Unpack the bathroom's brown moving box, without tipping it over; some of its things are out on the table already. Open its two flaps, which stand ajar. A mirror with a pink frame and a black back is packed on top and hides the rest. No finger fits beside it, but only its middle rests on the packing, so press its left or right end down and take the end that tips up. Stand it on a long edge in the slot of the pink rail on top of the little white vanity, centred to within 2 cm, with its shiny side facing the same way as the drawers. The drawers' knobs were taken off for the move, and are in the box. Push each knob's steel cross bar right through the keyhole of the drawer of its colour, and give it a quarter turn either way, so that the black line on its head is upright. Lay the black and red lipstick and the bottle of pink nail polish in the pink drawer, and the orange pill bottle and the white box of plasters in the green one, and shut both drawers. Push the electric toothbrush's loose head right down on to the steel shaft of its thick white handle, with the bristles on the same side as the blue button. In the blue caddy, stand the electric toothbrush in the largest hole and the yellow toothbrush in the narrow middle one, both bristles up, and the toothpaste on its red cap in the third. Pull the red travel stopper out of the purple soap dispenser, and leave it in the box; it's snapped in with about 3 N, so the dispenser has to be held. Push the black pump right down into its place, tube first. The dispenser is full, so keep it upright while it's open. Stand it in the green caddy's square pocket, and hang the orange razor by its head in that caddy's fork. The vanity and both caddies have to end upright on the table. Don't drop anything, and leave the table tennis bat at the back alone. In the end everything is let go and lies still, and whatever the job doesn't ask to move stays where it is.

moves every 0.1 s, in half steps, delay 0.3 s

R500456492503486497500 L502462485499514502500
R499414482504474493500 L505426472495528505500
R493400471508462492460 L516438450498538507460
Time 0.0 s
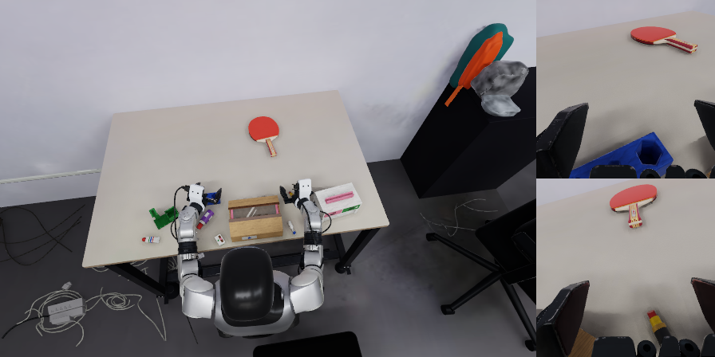C558 R525748399464532587592525529086e540734316 L445740394532522592595500467086e438734308

R485412465508458492460 L528472439502542508460
R482458461511460493460 L533506429500542506460
R480488462513464495460 L533516427500538506460
R484502471512472499461 L527512445499528504461
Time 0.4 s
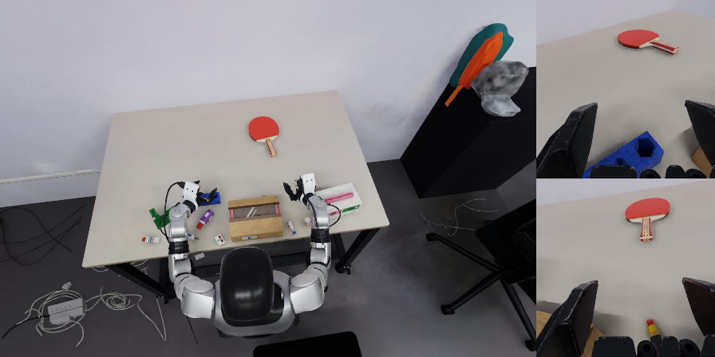C558 R525734396451531581587518546052e546730317 L446732387547526585587503451052e432731306

R492504467511472495478 L527510444495528503478
R496512460511468493500 L527510435490532502500
R502514468507476494500 L518508448492524500500
R502510468504476493500 L520506449490524501500
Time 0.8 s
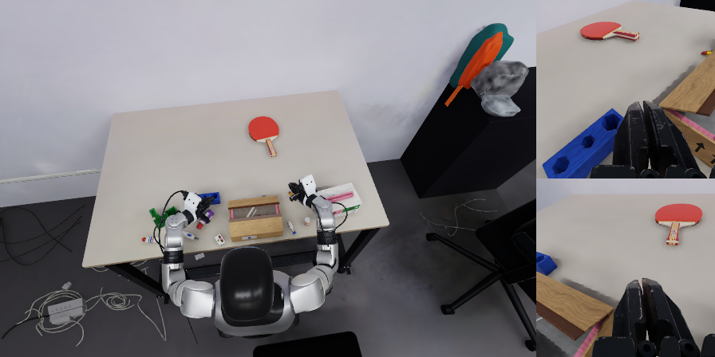C558 R522733391437529573578512562002e550729315 L450735377560529574577505436001e429732300

R505510464502474491500 L521506445488526501500
R508510467502478491500 L516508450488522501500
R508508467502476491500 L510502473494512500500
R508508467500476492500 L501500489
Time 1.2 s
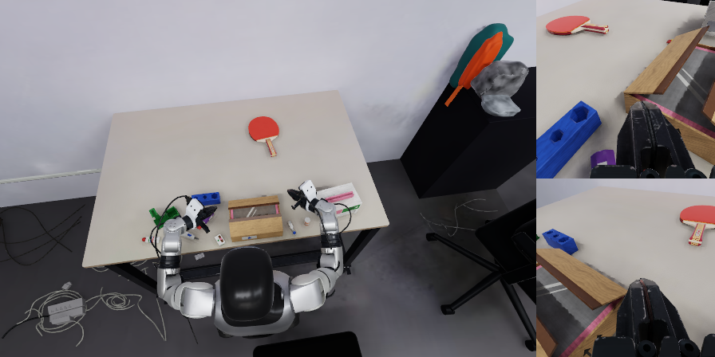C558 R521736383425529560564506577000e554729312 L455737366572535560563501423000e426731296

R510508466500478492500 L497500497
R509506479500488494500 L495500497
R510504483501490496500 L495498497
R509502485499490496500 L496498499
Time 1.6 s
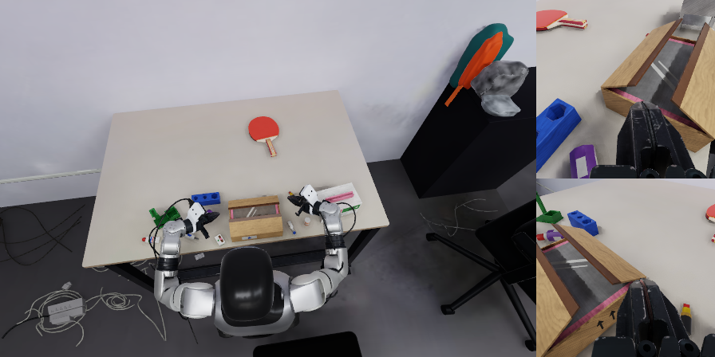C558 R521737377418533548551503586000e556727310 L457738363576536554559499419000e425731295

R511502485499490496500 L496498499
R511502485499490494500 L496498501
R511500485501490496500
R511502485501492496500
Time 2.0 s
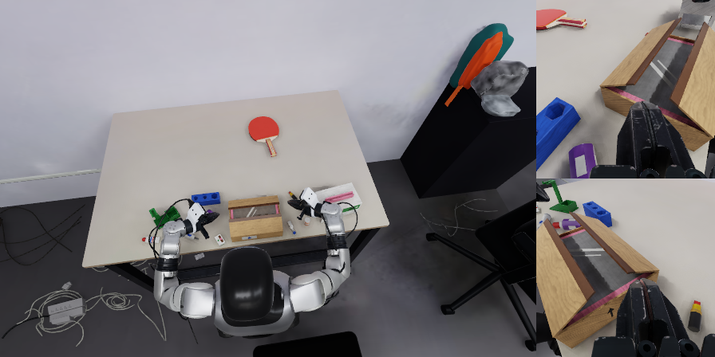C558 R521738374416535541544502590000e558727310 L457738363576536554559499419000e425730295

R510500491501494498500
R512500497
R511498501
R511496503
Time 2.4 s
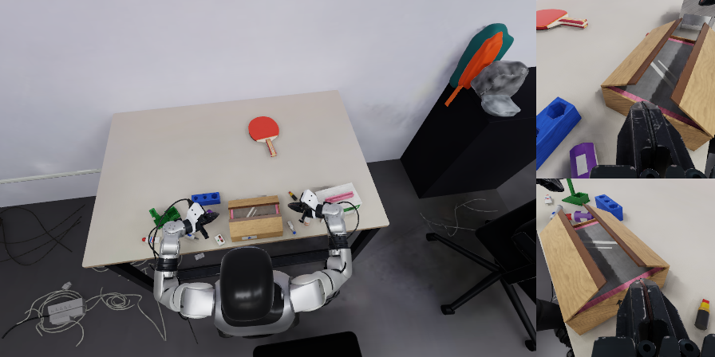C558 R521739371414537535538501592000e558726309 L456738362576536555559499419000e425730295

R509496504
R509496504
R507494502
R505494503
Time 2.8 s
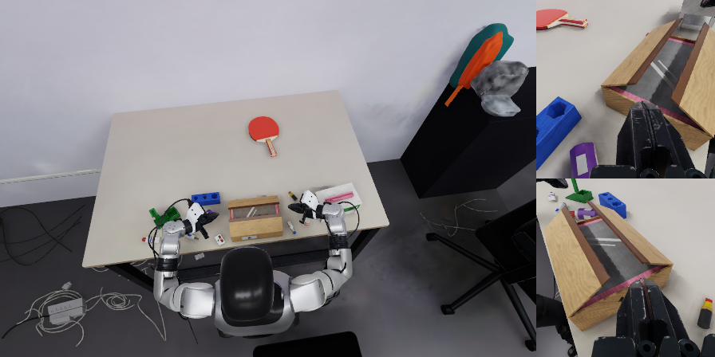C558 R521739371414538534537501593000e559726309 L456738362575536555559499419000e425730295

R504496501
hold
hold
hold
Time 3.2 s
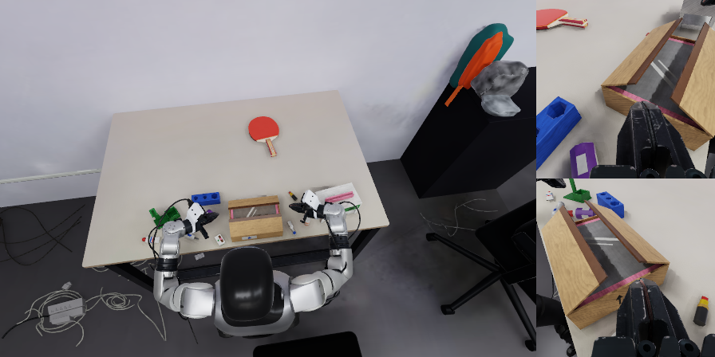C558 R522739371414538535538500593000e559726309 L456738362575536555559499419000e425730295

hold
R487528505 L510526508
R472554511500500498500 L520550515
R472556511 L519552516
R459542509 L529542517
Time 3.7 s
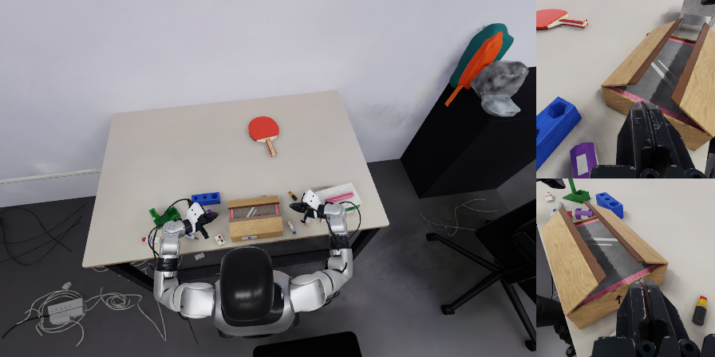C558 R522739371414537535538501592000e558727310 L457738363576536554559498419000e425731295

R444528506 L544534520
R448510482 L548516525
R467494461 L539500529
R484478444 L519478534
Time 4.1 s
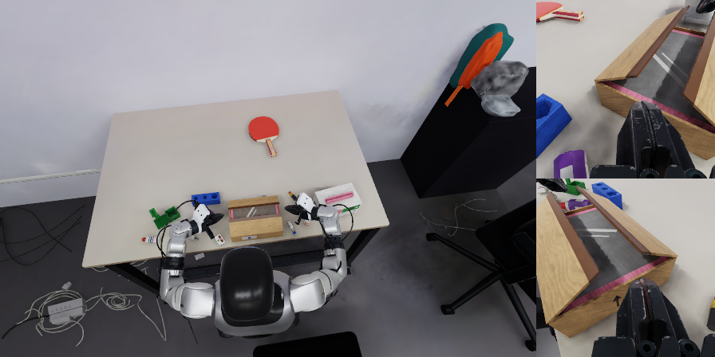C558 R515748373415538536539501592000e555729309 L462746366576535554559497419000e429733297

R493464440 L508468537
R495454441 L499466544
R496448445 L495472547
R498454443503498503500 L493484551
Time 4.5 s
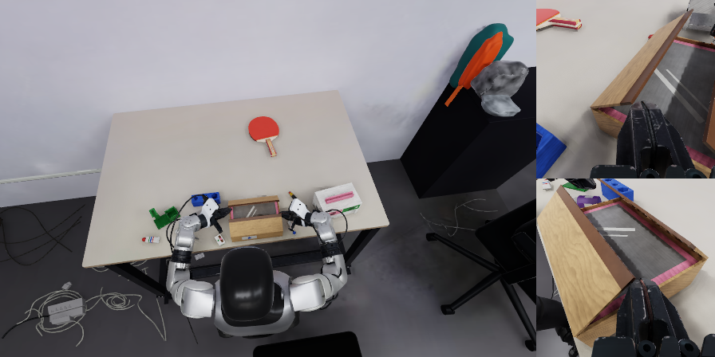C558 R513747365416540536539501592000e557731304 L467742373576535555559499419000e432732304

R500464436502500501500 L492492556
R500470467514504490521 L503512520490502511500
R498472500526506479521 L514530482483502521500
R499478527530510472514 L524536457478504528500
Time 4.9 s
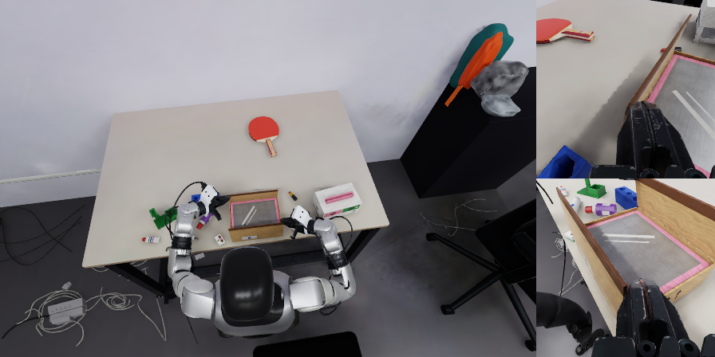C558 R514740354416540536539500592000e561730297 L465736382576535555559498420000e433727311

R501486537529512470500 L527534452477502531500
R499492537527510470500 L528538447477502533500
R501496537527510470500 L527542444477500533500
R500498533529508470500 L528548439479500532500
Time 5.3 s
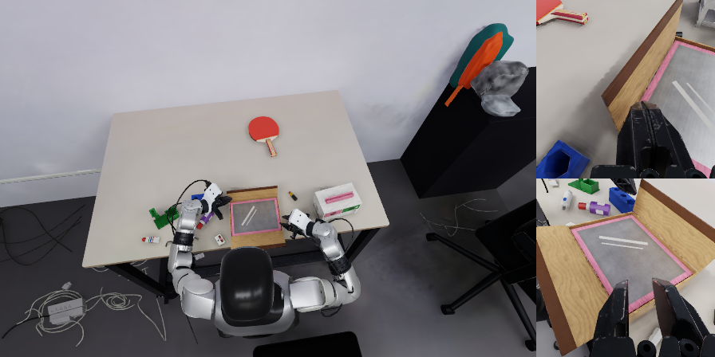C558 R514734357424544547542478588021e563728297 L468741378571551549558496419000e433726313

R501500529532506471500 L527550437480498534500
R502504516522502480500 L518534458488498524500
R501504510524498481500 L508518482495498512500
R501504510530494480500 L501506498
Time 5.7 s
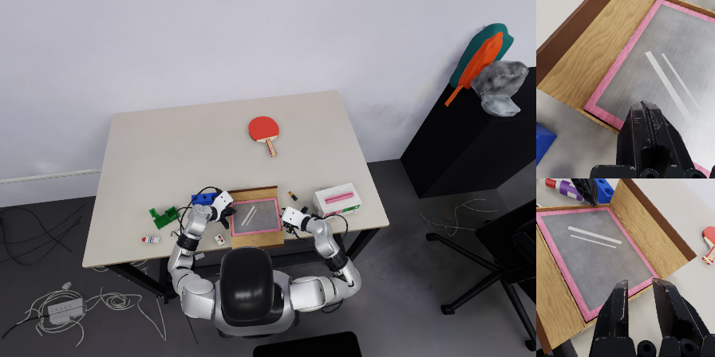C558 R514733363435547559540456580021e564726300 L473748367560569540559496419000e433726313

R500506508535490476500
R500508506537490476500
R501512504537488476500
R502512501537486476500
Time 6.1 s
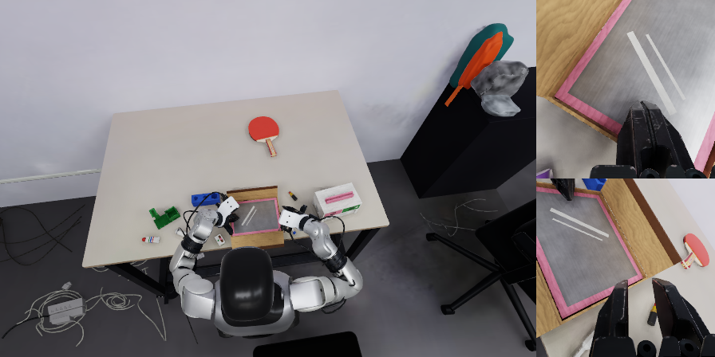C558 R514733365438544565532438572021e565725299 L474750365556573539560497420000e434727313

R502514500535484476500
R501516496536482478500
R502518491536482478500
R501518489536480478500
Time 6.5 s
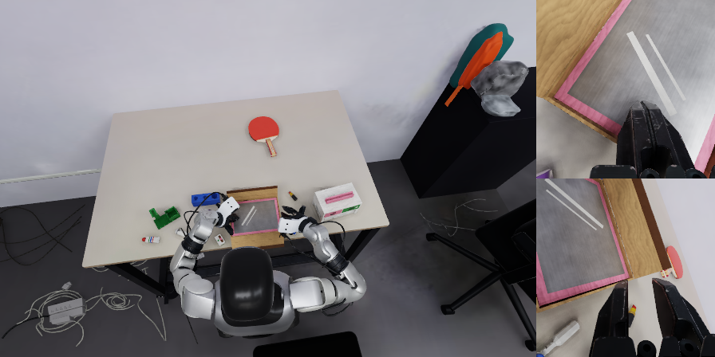C558 R515734365439539569518422560021e566725296 L474750365556573539560497420000e435727313

R501518487534478479500
R501520487534478479500
R502524485532478479500
R502526483532478479500
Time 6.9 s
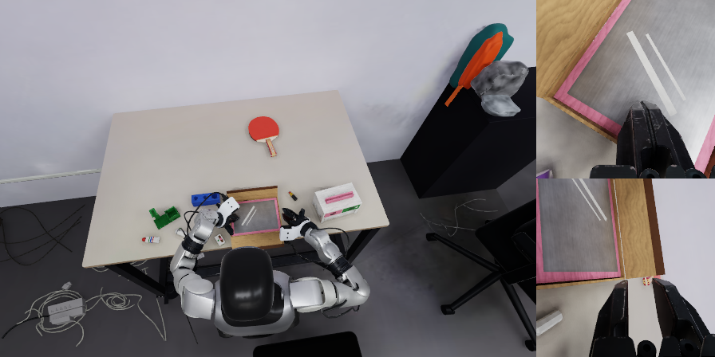C558 R515736364436530570500408539021e568723293 L474750365556573539560498420000e435727313

R502526483528480482500
R502524483525482483500
R502522485519484487500
R505520486519484487500
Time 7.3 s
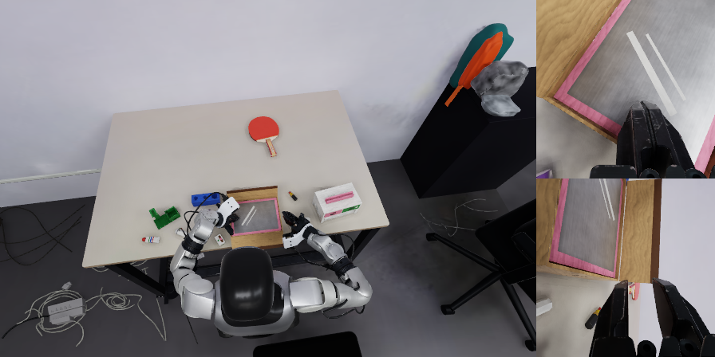C558 R516738362431525568486403521021e569722292 L474750365556573539560498420000e435727313

R505520486519486487500
R503520487519486487500
R502516491510490491500
R502512493503496495500
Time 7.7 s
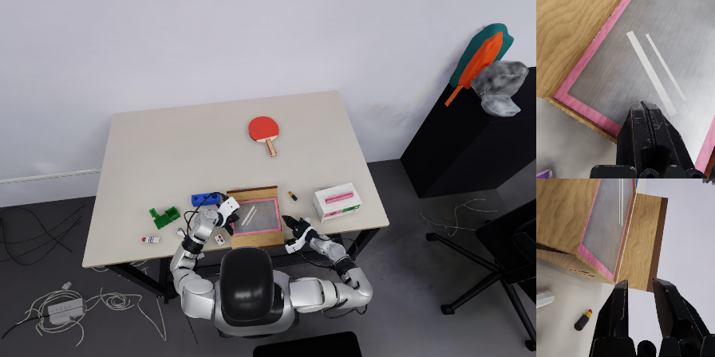C558 R516741360426521564475403503021e569721292 L474750365556573539560498420000e435727313

R501506496
R501504496
hold
R500504498
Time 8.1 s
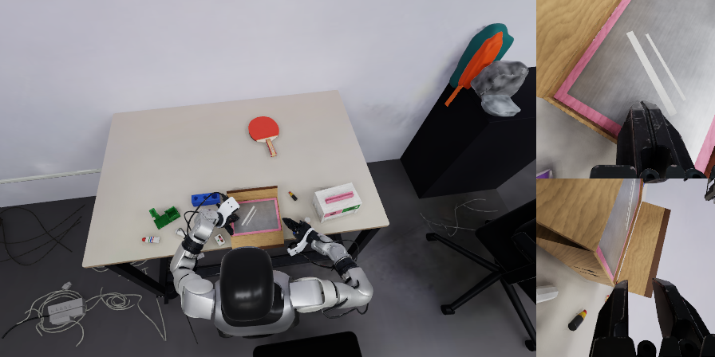C558 R516742359424521562471404497021e569721292 L474750365556573539560498420000e435727313

hold
hold
L489476538
L480452573
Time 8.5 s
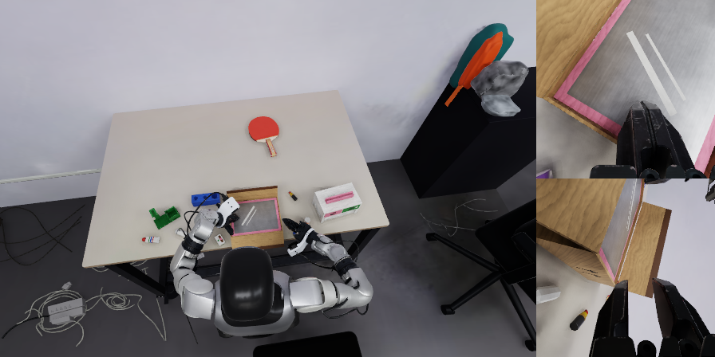C558 R516742359424521562471404497021e569721292 L474750365556573539560498420000e435725315

L475450587
L474466577
L478478559
L481486561
L482492567
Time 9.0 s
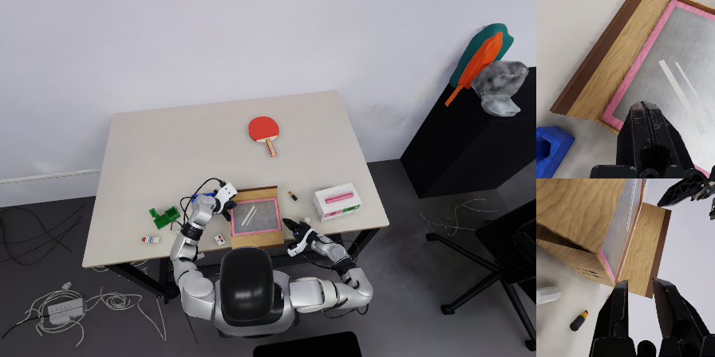C558 R516742359424521562471404497021e569721292 L471742377556573540559499420000e437718321

L495502520
L503514464
L515504445
L526496442
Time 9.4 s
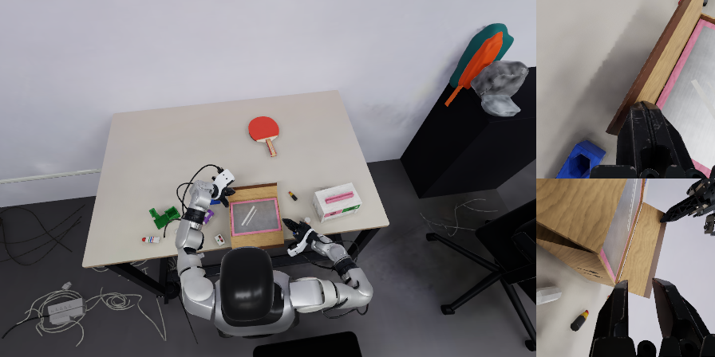C558 R516743359424521562471404497021e569721292 L469740388556573539560497420000e440712326

L522504443
L519510444
L513498470
L509500477
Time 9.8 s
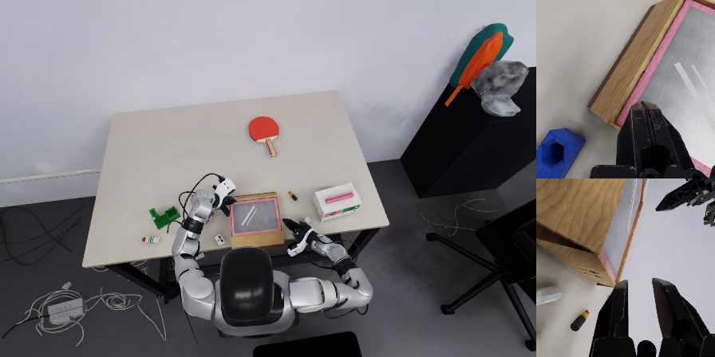C558 R516743359424521562471404497021e569721292 L471745376555574538560497420000e437718321

L505508478
L504512476
L504506483
L505504486
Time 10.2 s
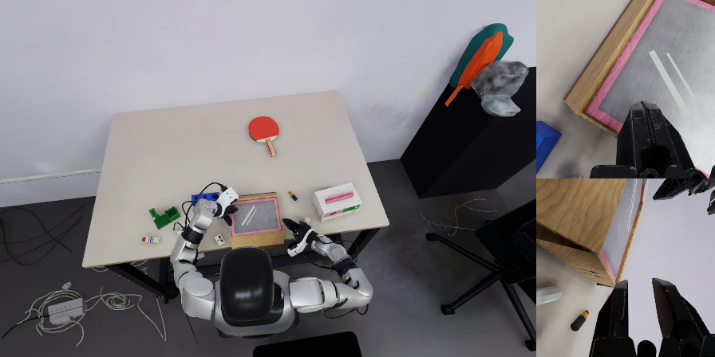C558 R516743359424521562471404497021e569721292 L473747370555574539560498420000e435723317

L505506486
L503506487
L503506487
L503504489
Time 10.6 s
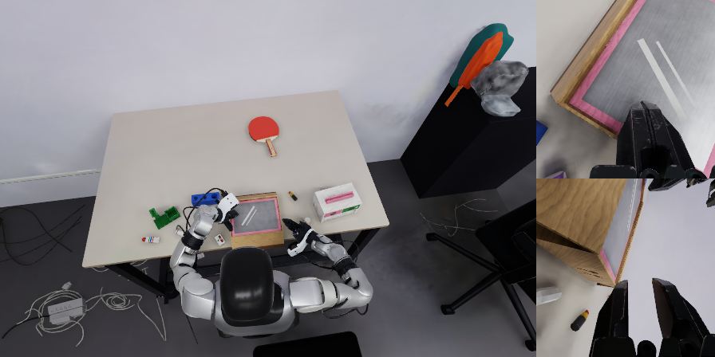C558 R516743359424521562471404497021e569721292 L473749367555574539560498420000e435725315

L502502493
hold
hold
hold
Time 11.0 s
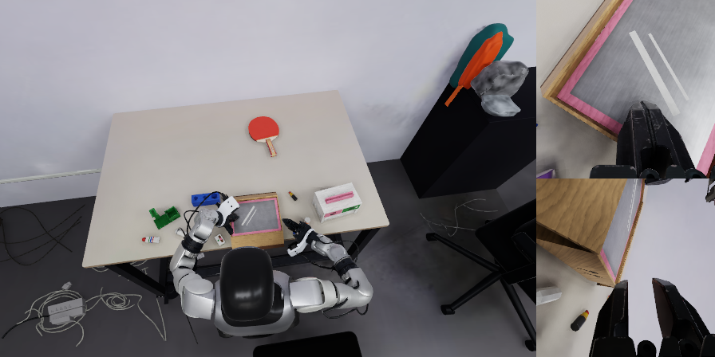C558 R516743359424521562471404497021e569721292 L474750365555574539560498420000e435727313

hold
L502504500
L504510501
L504512501
L503516503
L500518502
L499514502
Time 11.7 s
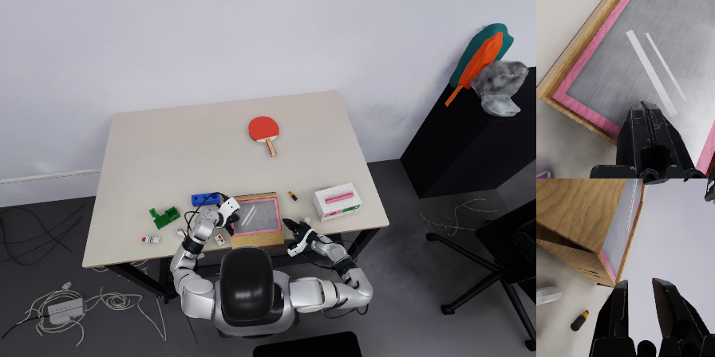C558 R516743359424521562471404497021e569721292 L474751365556573539560498420000e435728313

L496514501
L496516501
L496514501
L496510501
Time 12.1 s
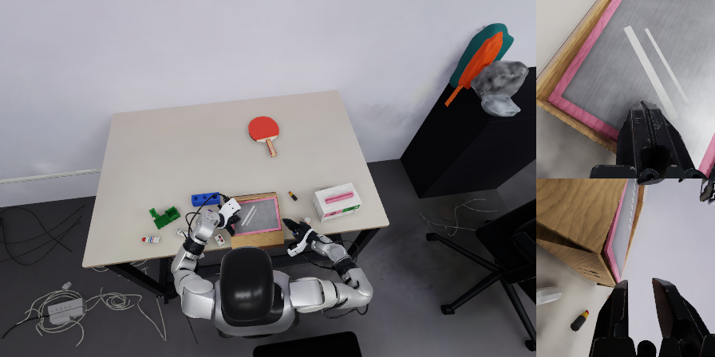C558 R516743359424521562471404497021e569721292 L475753365557573539559497419000e435729312

L498506500
L498504500
L498504500
L498504500
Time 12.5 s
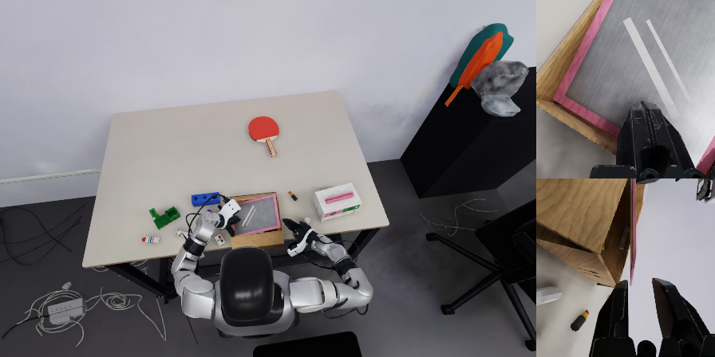C558 R516743359424521562471404497021e569721292 L475754365557573539559497419000e435729311

L498504500
hold
hold
hold
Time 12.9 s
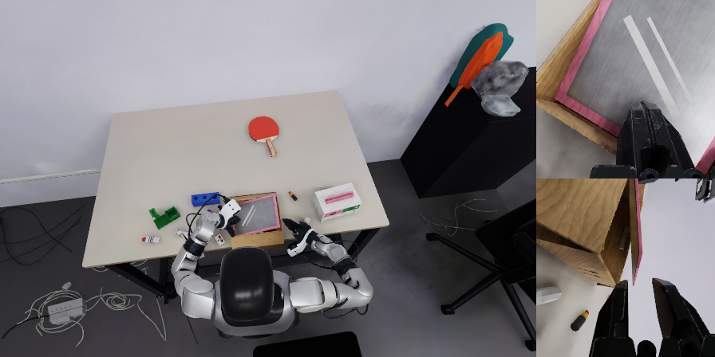C558 R516743359424521562471404497021e569721292 L475755365556573539559498420000e435729311

hold
R486502510
R474502519501498498500
R469506524
R476508521500500494500
R481508515500500494500
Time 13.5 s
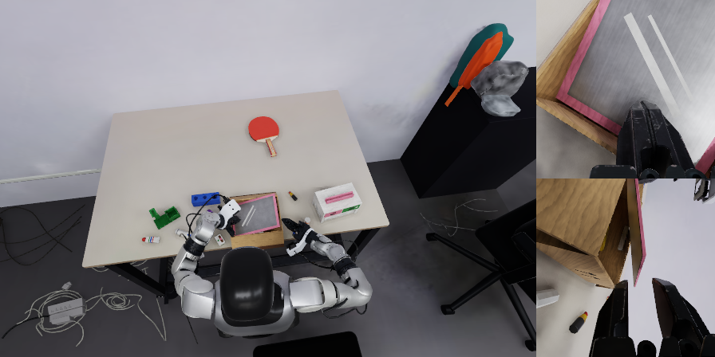C558 R514742360424520562472404496021e568722292 L475755365556573539560498420000e435729311

R485506512
R487504512
R490502511
R490502511
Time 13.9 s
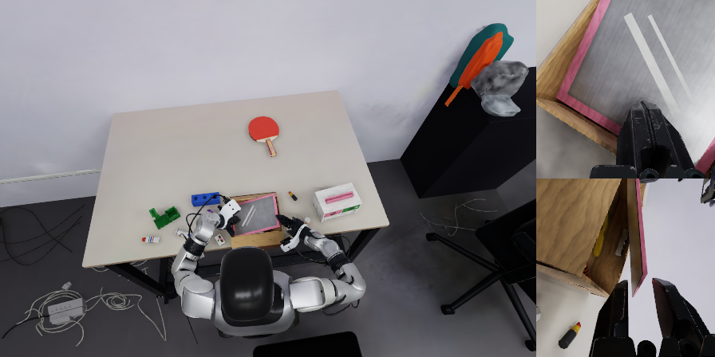C558 R509743363424522561469405495021e565725297 L475755365556573539560498420000e435729311

R488502509
R488502509
R493502506501500498490
R497500505501500498490
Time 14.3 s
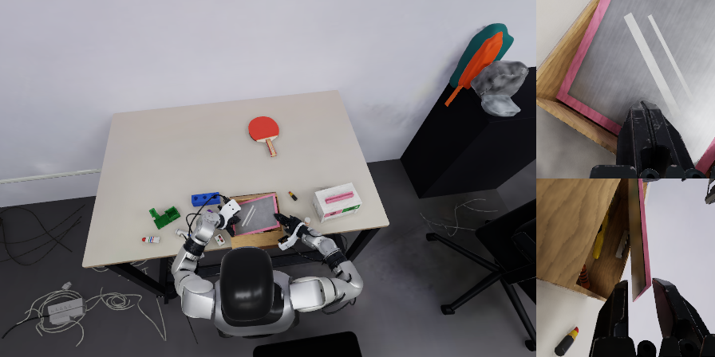C558 R507744365424522561469405496021e564726298 L475755365556573539560498420000e435729311

R499498502501500498495
hold
hold
R498496500
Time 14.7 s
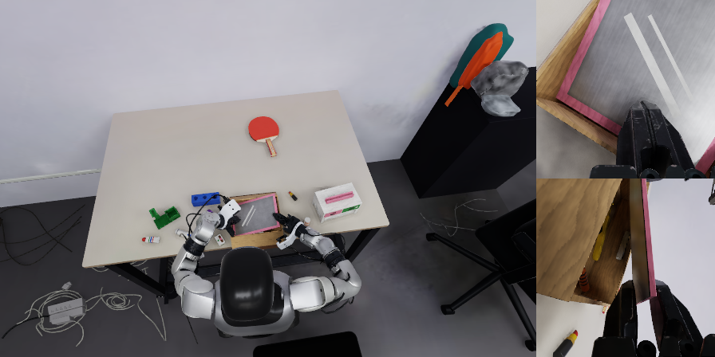C558 R507744365424523561468405496012e563727299 L475755365556573539560498420000e435729311

R498496500502500500488
R498498500500500500488
hold
hold
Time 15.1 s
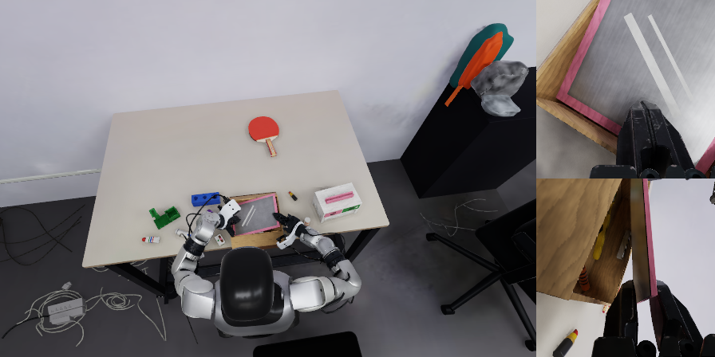C558 R507744366425523562468405495003e563727299 L475755365556573539560498420000e435729311

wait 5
L495470495
L487442491
L492442492
R500452498 L481444482
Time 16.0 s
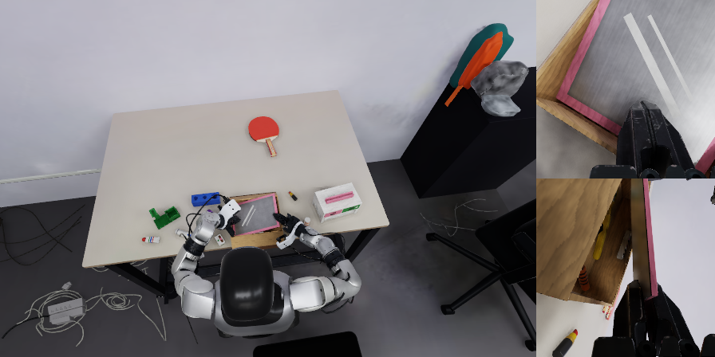C558 R507744366425523562467406496003e563727299 L474755365555573539560498420000e435729312

R500406498 L464440474
R509388502511506512498 L449430470
R516400506518514522498 L450430465
R528430513523522527498 L471454475
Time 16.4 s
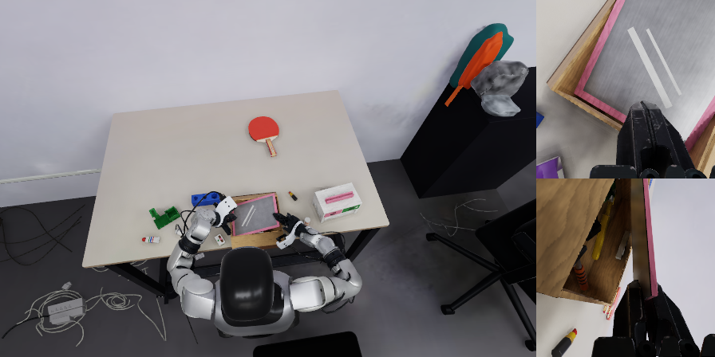C558 R507739365425525561466406497003e564726299 L469744363554574540561498420000e431724313

R531442517528524530498 L493476487
R531450517530524529498 L503492497
R533454514532524527498 L500494500
R533454514532524527498 L500494502
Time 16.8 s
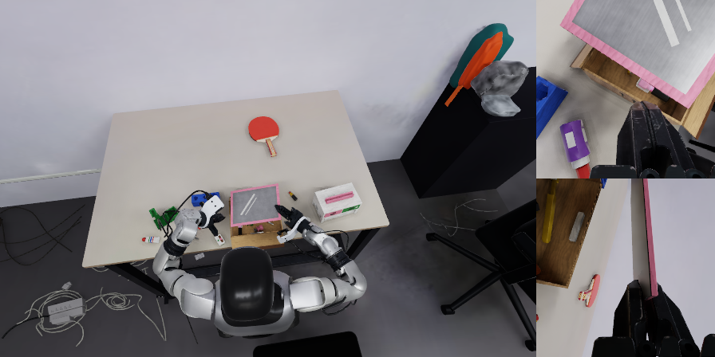C558 R510725367429506570481402489003e565725296 L463736358555574539560498420000e425719311

R534456512531524525498 L500494502
R534456512529524525498 L500496500
R536460511529526525498 Le494490500
R536462511527526526498 Le494488500
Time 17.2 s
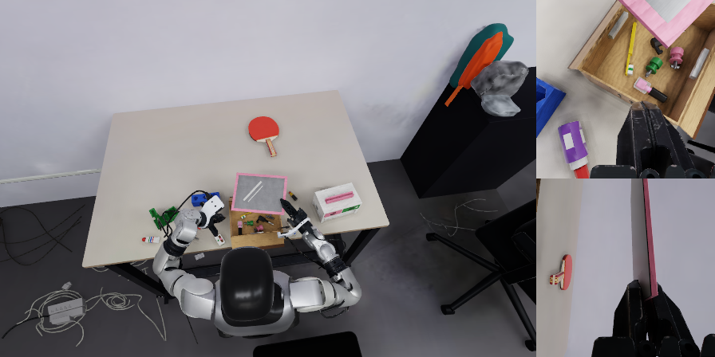C558 R514717369440481578497403474003e562730293 L463735358555573540560498420000e425718311

R535466509527526526498
R534464510527524526498
R534464510529524525498
R535466508527524524498
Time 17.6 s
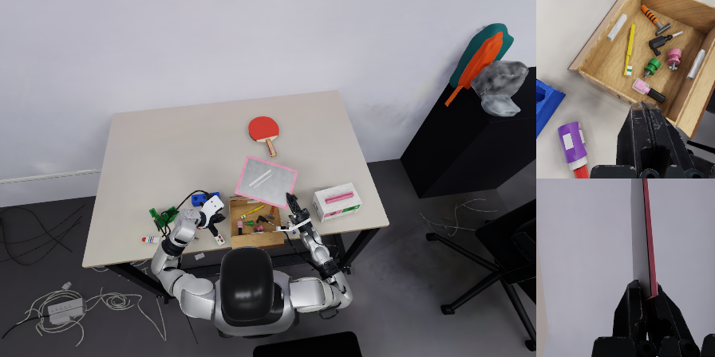C558 R519711370455461581509408461003e557735292 L463735358556573539559497420000e424717310

R535468508527524524498
R534468506525524526498
R534470506525522526498
R534470504525522526498
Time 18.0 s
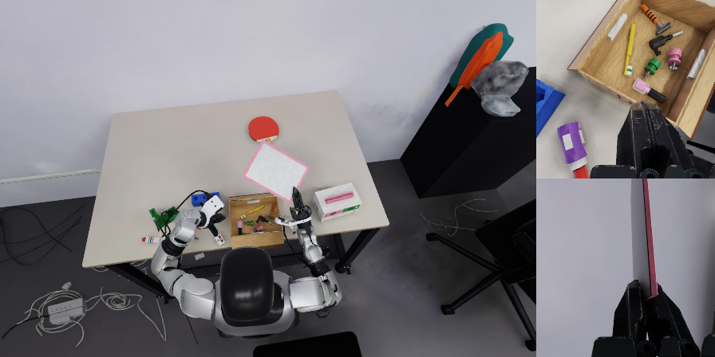C558 R526704372479440577519420443003e549739295 L463735358556573539560497420000e424717310

R534470506525522526498
R534472506526522528498 Le494488500
R534476506523520527498 Le494488500
R536478505524518529498
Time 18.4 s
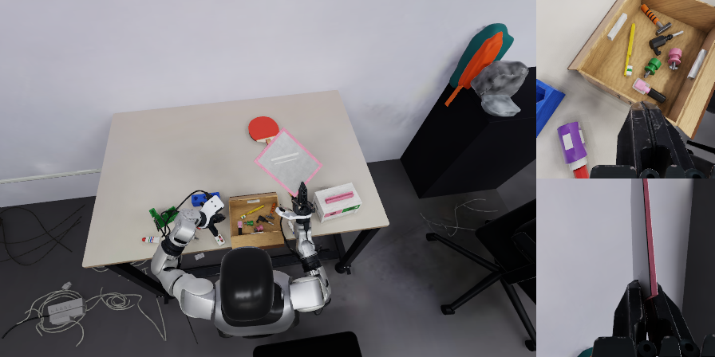C558 R532699373499428569524433430003e543741299 L463735358556573539560497420000e424717310

R536476503524518529498
R536478503524518529498
R536478503522518529498
R536480505522516529498
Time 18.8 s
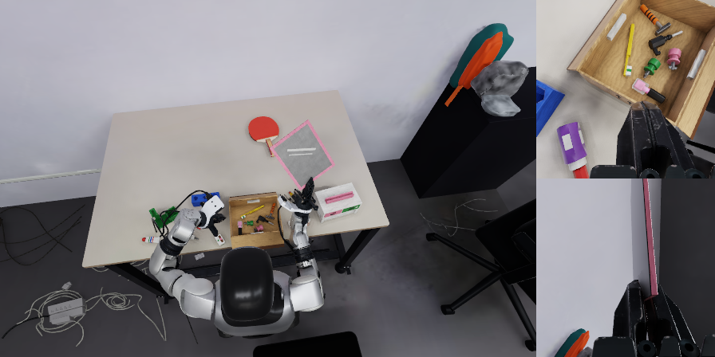C558 R539694374522420556525450417003e536740306 L463735358556573539559497420000e423716310

R536480505524516531498
R536482505524514531498
R536482505523514531498 Le493486498
R534484506521512532498 Le491486498
